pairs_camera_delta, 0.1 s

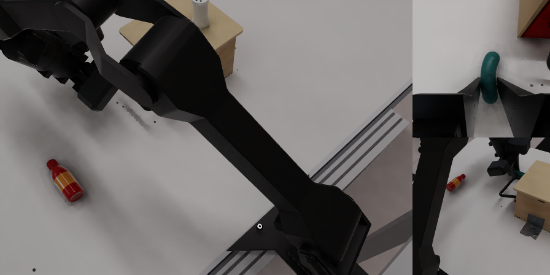R -214 -116 669, 21 7 98, 75 63 -21, 20. Camera 556, -1 -47 -88

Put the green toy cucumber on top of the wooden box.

position x=-6 y=-4 z=-41 rotation rx=+0.4 ry=-4.3 rz=-8.0 grip=-13
